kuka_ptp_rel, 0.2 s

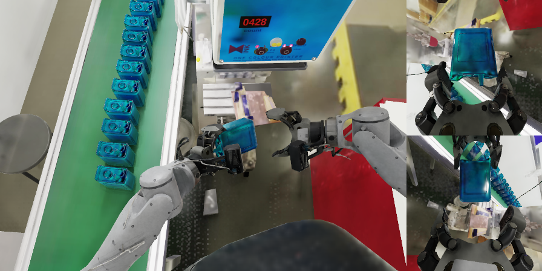R joints -72 -20 79 -108 -87 -50 -23, 421 -212 216, 36 83 -43, 75 1 66, 121. L joints 50 -72 -46 -111 85 -42 -40, 434 -85 197, 45 -75 -49, -75 -1 -66, 102. Camera 200 38 920, 35 -10 -93, -28 -96 0

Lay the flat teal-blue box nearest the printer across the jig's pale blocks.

R: PTP_REL {A1 4.02, A2 -4.41, A3 -3.90, A4 1.33, A5 -2.58, A6 -1.13, A7 1.20}
L: GRIP(74.7)
